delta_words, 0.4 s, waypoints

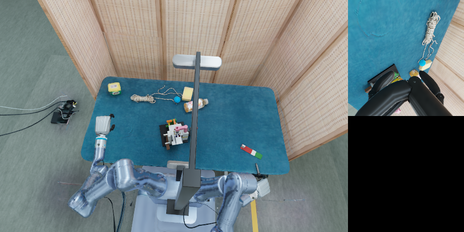R 505 1224 238, -17 50 85, 97 -9 24, 36, tips -33 97 115, -52 123 135, -53 87 95, -55 85 65, -70 83 53. L -346 1078 538, 51 70 50, -1 -57 82, 41, tips 23 97 121, 45 126 140, 38 76 82, 48 74 63, 62 70 51. Camera 1297, 2 88 47, 100 -2 0

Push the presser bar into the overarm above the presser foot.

R right 55 down 36 near 15 tipnear 4 cw 14 tipleft 5 close 2 L right 0 open 3t500500500i500499500l500500500
